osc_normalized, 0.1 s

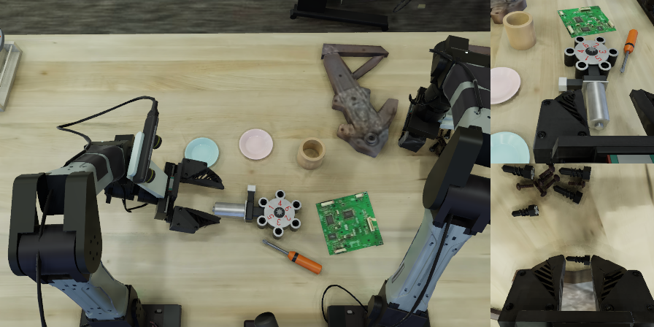R 409 -350 24, 0 1 -100, -93 37 0, 30. L 232 78 87, -8 -95 -31, -100 9 1, 58. Camera -14 7 893, 38 1 -93, 1 -100 -1

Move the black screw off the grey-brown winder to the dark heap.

[-0.005, -0.031, 0.006, 0.000, 0.000, 0.000, 0.50, 0.000, 0.000, 0.000, 0.000, 0.000, 0.000, -0.25]
